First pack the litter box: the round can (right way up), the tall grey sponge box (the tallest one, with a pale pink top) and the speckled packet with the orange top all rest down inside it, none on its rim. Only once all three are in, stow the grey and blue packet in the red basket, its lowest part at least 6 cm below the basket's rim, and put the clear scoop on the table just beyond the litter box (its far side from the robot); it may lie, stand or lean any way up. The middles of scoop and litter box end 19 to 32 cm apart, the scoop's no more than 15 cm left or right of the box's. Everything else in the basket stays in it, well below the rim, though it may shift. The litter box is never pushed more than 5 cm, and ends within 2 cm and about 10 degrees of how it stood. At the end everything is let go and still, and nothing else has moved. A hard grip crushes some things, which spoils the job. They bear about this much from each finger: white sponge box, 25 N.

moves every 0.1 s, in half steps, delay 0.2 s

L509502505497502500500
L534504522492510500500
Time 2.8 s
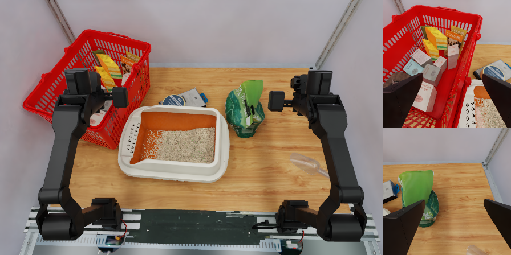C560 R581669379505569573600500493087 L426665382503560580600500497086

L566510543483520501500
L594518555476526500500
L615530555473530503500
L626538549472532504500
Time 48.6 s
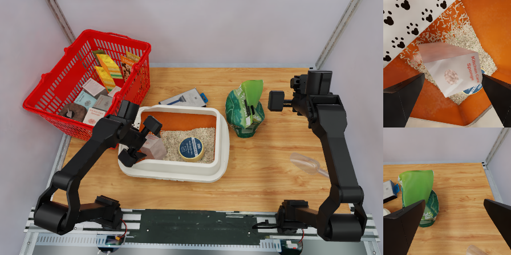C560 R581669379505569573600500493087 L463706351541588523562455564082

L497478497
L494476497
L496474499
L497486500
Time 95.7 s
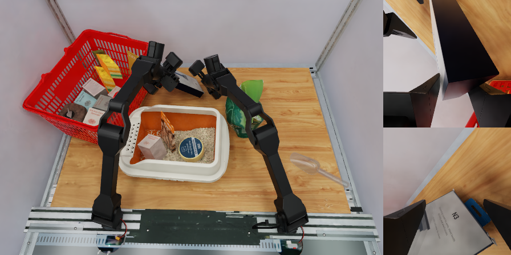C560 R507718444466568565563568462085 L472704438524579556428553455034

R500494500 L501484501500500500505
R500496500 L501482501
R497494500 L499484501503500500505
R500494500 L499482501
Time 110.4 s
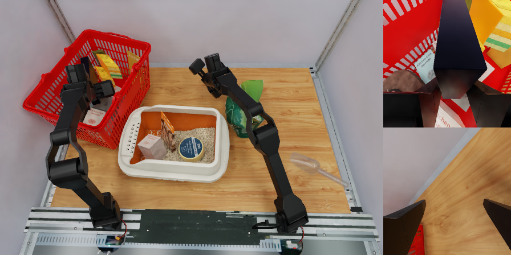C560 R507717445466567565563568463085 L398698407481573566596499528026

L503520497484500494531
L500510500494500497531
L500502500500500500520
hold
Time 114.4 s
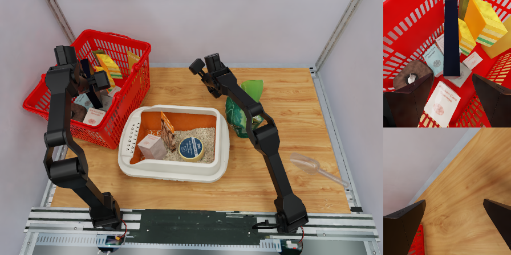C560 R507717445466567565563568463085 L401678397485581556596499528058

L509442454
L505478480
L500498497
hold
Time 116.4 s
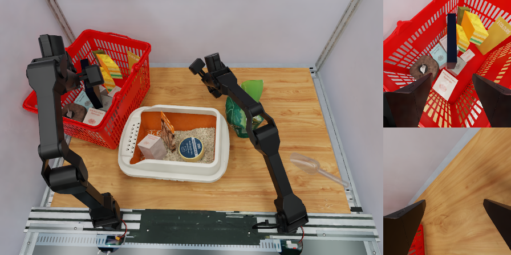C560 R508715444466568565564567463085 L403662387485581556596499528058

R545342414513498458500
R560340398512498454500
R568352389512498454500
R569374390509498457500
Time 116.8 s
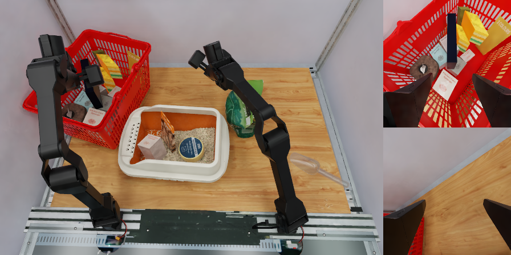C560 R514687430482569570580552469085 L403662387485581556596499528058

R560406409507498466500
R541444443503500479500
R514480475501500490500
R503496494
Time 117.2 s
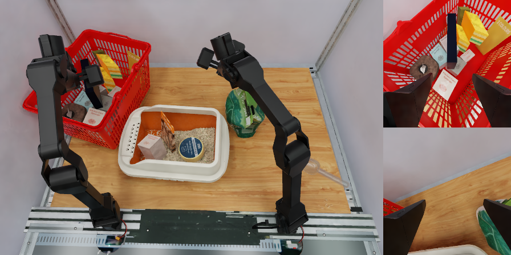C560 R526662411498567574591531474085 L403662387485581556596499528058

R501500501
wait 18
R508500500499502501500
R531510504497510503500
R563522505495520506500
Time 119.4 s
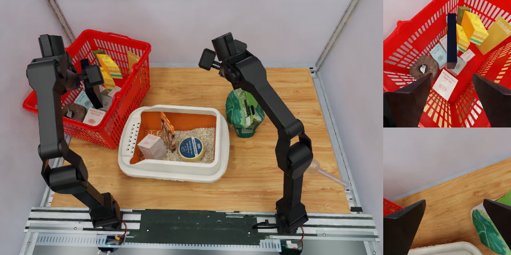C560 R527661409500567574592528474085 L403662387485581556596499528058

R595538505490530508500
R625548499489538509500
R647556489486546512500
R663568474487554515500
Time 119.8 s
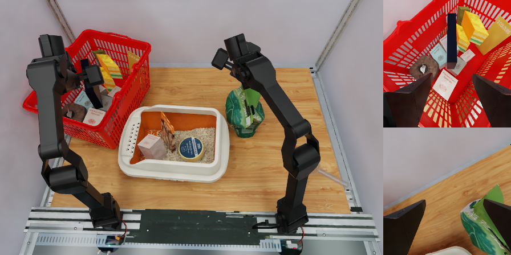C560 R542667410509571570586530458085 L403662387485581556596499528058

R672576456485560516500
R678582434487564518500
R674586412487566518500
R664590389490570518500
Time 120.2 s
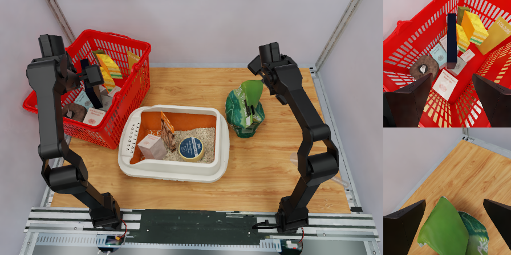C560 R576680403527579556560532426085 L403662387485581556596499528058

R650594372490572518500
R629590360492572517500
R607586354492570517500
R581584353494566516500
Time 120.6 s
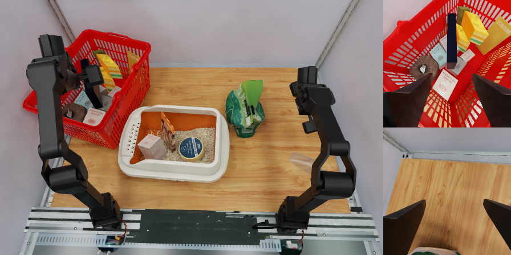C560 R609698379540586532513530405085 L403662387485581556596499528058

R559578357494560513500
R538570368495556512500
R522560386496548510500
R512550406498540509500
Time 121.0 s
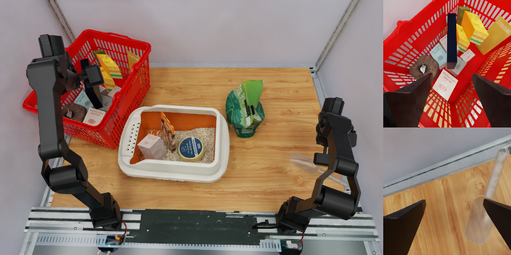C560 R625714349541591509467524409085 L403662387485581556596499528058

R505536432497528506500
R501520460500516503500
R499508486501508501500
hold
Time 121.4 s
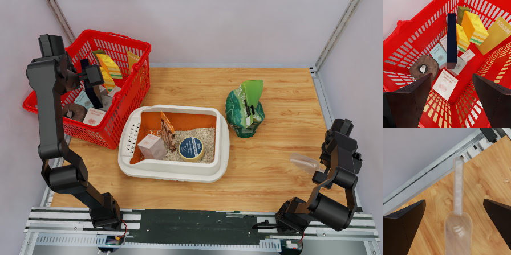C560 R627722331538593498445521419085 L403662387485581556596499528058

hold
hold
hold
hold
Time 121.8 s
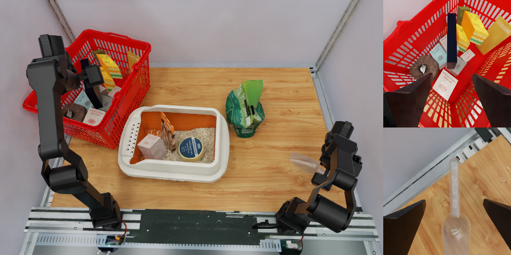C560 R627723330537593498443521421085 L403662387485581556596499528058

hold
R503510500500500500494
R503522503500498500494
R503530500500498500488
R503528500500500500488
R503518500500500500488
R503516500499500501488
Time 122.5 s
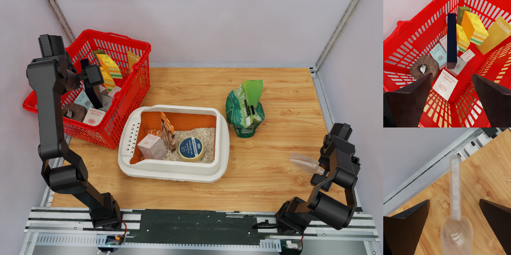C560 R628727331537593498443521421068 L403662387485581556596499528058

R501520499497500500494
R501520499
R500518500500500500488
R503516500500500500488
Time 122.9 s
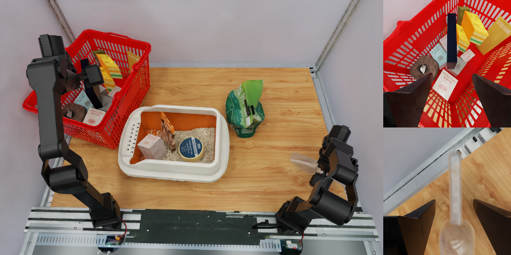C560 R628730331537593498443521420056 L403662387485581556596499528058

R501516499500500500491
R500514500499500501494
R500508500
R500506497500500500488
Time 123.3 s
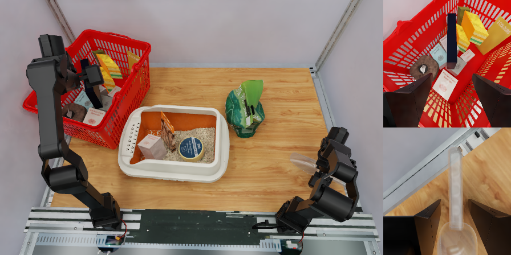C560 R629733331538593498443521420036 L403662387485581556596499528058

R499502499500500500488
R500502500500500500488
R500500500500500500488
R500502497500500500489
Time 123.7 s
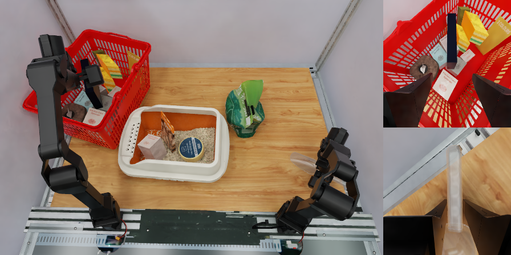C560 R629734331537593498443521420021 L403662387485581556596499528058

R500500500500500500490
R499502499499500501490
R499502499499500501494
R500500500500500500494
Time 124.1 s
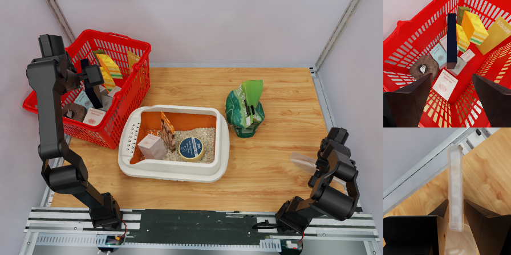C560 R629734331538593498443522421018 L403662387485581556596499528058

R499492499500500500494
R500482497500500500504
R501472501
R503470506
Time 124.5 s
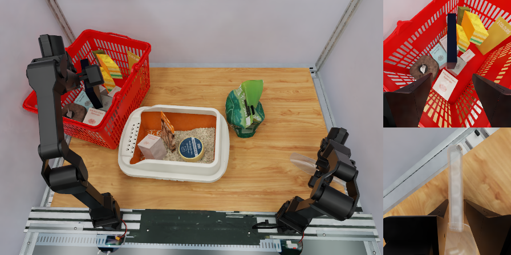C560 R628733331537593497443520420018 L403662387485581556596499528058

R502482504
R502492504
R502496504
R501496501
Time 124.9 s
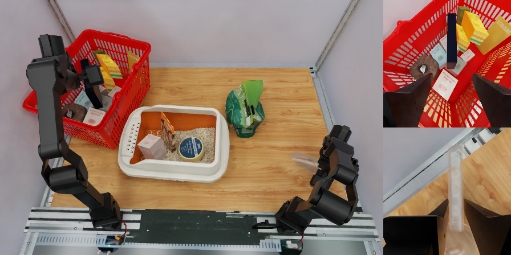C560 R628730331537593497443520420018 L403662387485581556596499528058

R501496501
R501496501
hold
hold
hold
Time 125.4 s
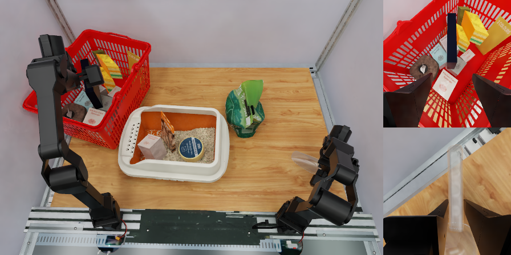C560 R629729331537593498443521421018 L403662387485581556596499528058

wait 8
R498496509500496500500
R489484528501486499500
R474466552503472497500
R456452570504460496500
R437436585508450494500
R413426591510442495500
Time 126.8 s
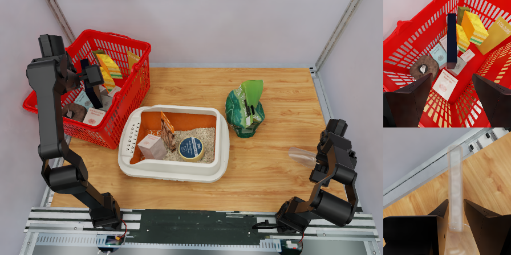C560 R625724338538592504455523414018 L403662387485581556596499528058

R396416589511436494500
R379410577511432494500
R371408559511432494500
R368410540512434495500
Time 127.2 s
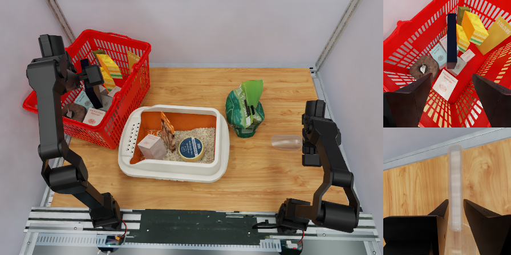C560 R607709357536590526494530405018 L403662387485581556596499528058

R371416521512440495500
R383424508511446497500
R404436497508454497500
R430452491507466498500
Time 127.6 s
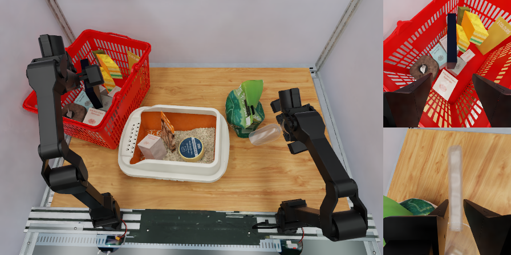C560 R580692365522586547536537415018 L403662387485581556596499528058

R459472492503480500500
R484490497501492501500
hold
hold
